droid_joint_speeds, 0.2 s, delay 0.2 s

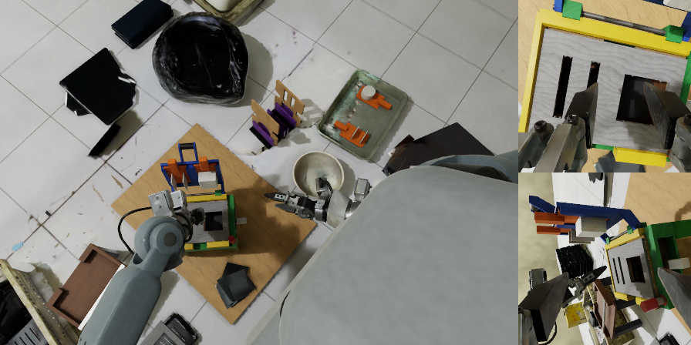R joints -116 34 3 127 113 28 -15, 243 -136 303, 83 38 -40, -37 -17 -91, 78. L joints 12 -47 53 -110 -108 42 -47, 389 25 238, 21 -30 -93, -53 -83 15, 38. Camera 123 51 1200, 21 -23 -95, -75 -67 0

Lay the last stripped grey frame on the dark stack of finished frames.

[0.00, 0.00, 0.00, 0.00, 0.00, 0.00, 0.00, 0.23, -0.22, -0.07, 0.31, 0.03, 0.01, -0.08, 0.02, 0.63]
